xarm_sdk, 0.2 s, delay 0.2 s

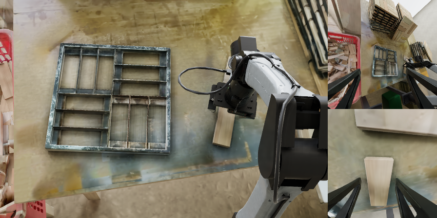R 340 -248 19, -1 0 -100, -25 -97 0, 74. L 279 309 353, 70 -35 -62, 1 -87 50, 98. Camera -2 4 852, 38 -9 -92, -3 -100 8
right.set_servo_cartesian([340.2, -248.1, 19.0, 179.7, 0.6, -14.2])
right.set_gripper_position(638)
left.set_servo_cartesian([279.4, 309.0, 353.1, 141.3, -37.4, 26.6])
left.set_gripper_position(850)

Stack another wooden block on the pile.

right.set_servo_cartesian([339.6, -248.1, 17.2, 179.7, 1.0, -14.2])
right.set_gripper_position(0)
left.set_servo_cartesian([279.4, 308.9, 353.1, 141.2, -37.5, 26.5])
